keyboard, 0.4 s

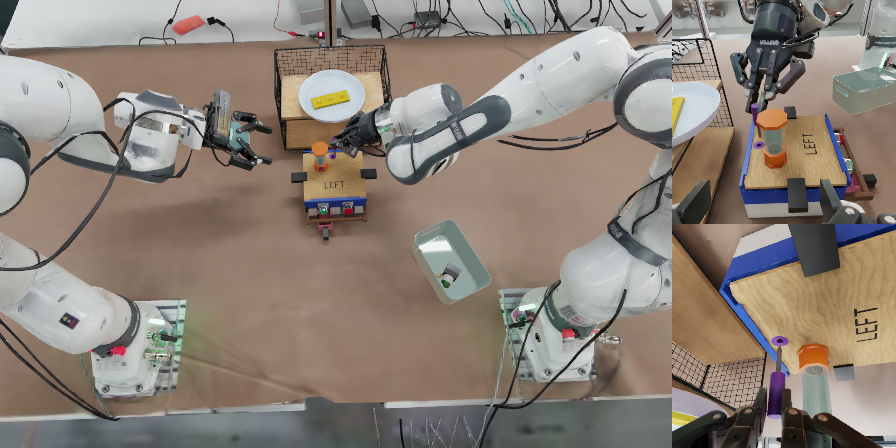R -5 881 627, -68 71 19, -26 0 -97, 14. L -169 852 591, 88 47 6, 5 2 -100, 83. Camera 1055, -1 91 40, 100 1 0

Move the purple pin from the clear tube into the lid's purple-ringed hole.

R> x13 L> x1
